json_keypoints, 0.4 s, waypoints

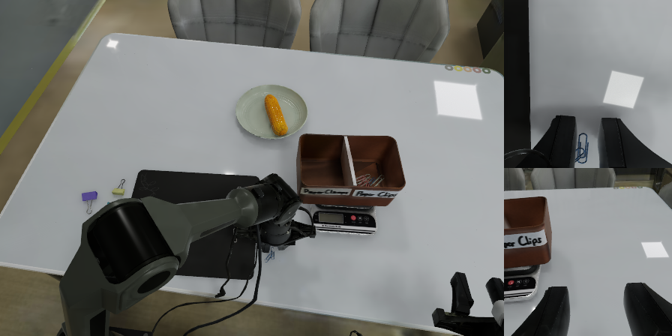R 191 -289 177, 95 0 -32, 1 -100 3, 36. L 261 33 13, 1 -3 -100, 14 -99 3, 13. Camera 4 35 733, 52 9 -85, 18 -98 0
{"right": {"points": [77.6, -289.5, 215.2, 190.9, -261.1, 176.0, 191.7, -317.1, 177.6]}, "left": {"points": [259.7, 36.5, 132.7, 262.9, 16.8, 13.2, 258.1, 49.6, 12.3]}}

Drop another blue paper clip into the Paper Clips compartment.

{"right": {"points": [77.6, -289.5, 215.2, 190.9, -261.2, 176.1, 191.6, -317.0, 177.7]}, "left": {"points": [253.3, 36.4, 133.7, 256.4, 16.9, 14.2, 251.6, 49.0, 13.3]}}
